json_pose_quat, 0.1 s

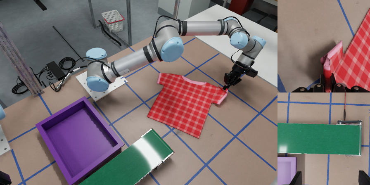R 520 -226 380, 14 -1 -99, 3 -100 2, 88. L 572 893 64, 5 -57 -82, -41 -76 50, 11. Camera 819 26 956, -48 39 -79, 63 78 0
{"right": {"position": [0.520, -0.226, 0.380], "rotation": [0.007, 0.997, 0.017, 0.071], "gripper": 0.088}, "left": {"position": [0.572, 0.893, 0.064], "rotation": [0.284, 0.935, -0.194, 0.088], "gripper": 0.011}}

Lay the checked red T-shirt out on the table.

{"left": {"position": [0.572, 0.895, 0.058], "rotation": [0.285, 0.935, -0.193, 0.087], "gripper": 0.000}}
